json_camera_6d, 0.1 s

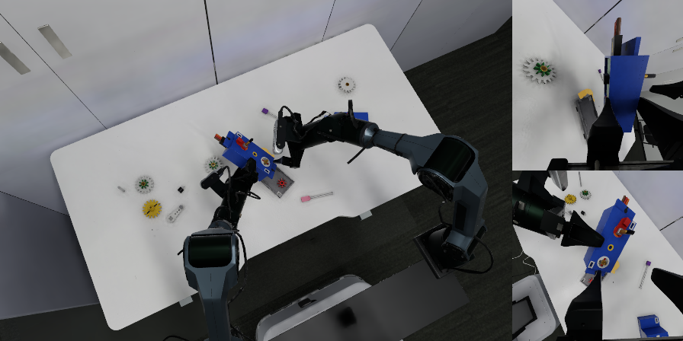R 62 -68 1087, -55 15 83, 4 -98 20, 83. L -27 -10 1120, 25 -71 66, 57 -44 -69, 46. Camera 1229, 2 -26 -96
{"right": {"position": [0.062, -0.068, 1.087], "rotation": [-0.837, -0.143, -0.528, 0.039, -0.979, 0.202], "gripper": 0.083}, "left": {"position": [-0.027, -0.010, 1.120], "rotation": [-0.782, -0.551, -0.291, 0.569, -0.441, -0.694], "gripper": 0.046}}

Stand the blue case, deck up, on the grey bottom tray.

{"right": {"position": [0.062, -0.051, 1.100], "rotation": [-0.834, -0.314, -0.454, 0.121, -0.906, 0.406], "gripper": 0.084}, "left": {"position": [-0.027, -0.010, 1.120], "rotation": [-0.783, -0.550, -0.291, 0.569, -0.442, -0.694], "gripper": 0.030}}
